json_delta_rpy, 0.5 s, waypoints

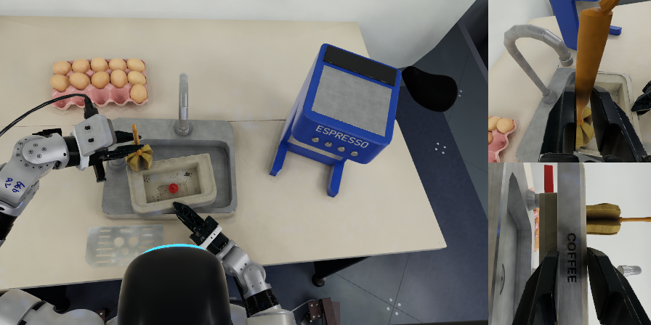R 268 6 98, 67 73 14, -16 -5 99, 21. L 332 78 270, 37 -85 -37, -92 -30 -24, 12. Camera 5 -4 858, 43 -17 -89, -7 -99 15

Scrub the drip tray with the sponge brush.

{"right": {"position": {"x": -0.9, "y": 1.0, "z": 0.1}, "rotation": {"roll": 0.1, "pitch": -0.3, "yaw": 0.7}, "grip": 0.00}, "left": {"position": {"x": 16.6, "y": -76.4, "z": -2.2}, "rotation": {"roll": -0.1, "pitch": 0.6, "yaw": 0.0}, "grip": 0.00}}
